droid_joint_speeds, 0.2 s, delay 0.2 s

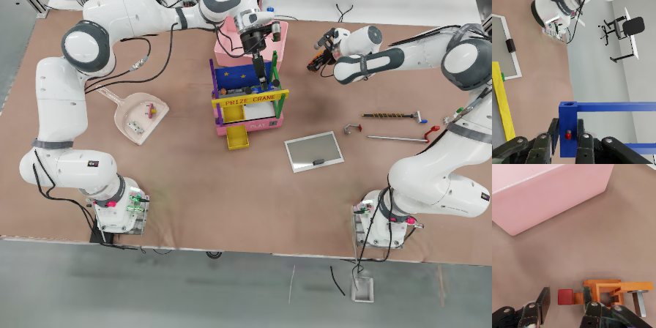R joints -21 45 38 -114 -23 175 -27, 660 -269 61, 31 42 -85, 80 -61 0, 38. L joints 1 58 -71 -75 -6 90 26, 324 -27 346, -82 -30 -49, -54 9 84, 20. Camera -207 10 1090, 32 1 -95, 5 -100 1

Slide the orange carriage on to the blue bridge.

[-0.03, 0.01, 0.02, -0.01, -0.02, 0.01, -0.02, 1.00, 0.00, 0.00, 0.00, 0.00, 0.00, 0.00, 0.00, 1.00]
